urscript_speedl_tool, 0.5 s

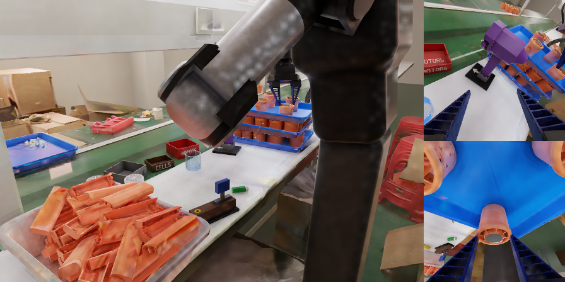R 285 248 1111, 4 94 -33, 99 0 13, 53. L 47 270 962, 11 42 90, 88 -46 11, 79. Camera 439, 0 34 94, 100 1 0

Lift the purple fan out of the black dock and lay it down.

speedl(in_tool([0.000, 0.000, 0.000, 0.00, 0.00, 0.00]), a=5) # right
rq_move(226) # right
speedl(in_tool([0.015, 0.047, 0.074, -0.58, 0.21, -1.35]), a=5) # left
rq_move(47) # left
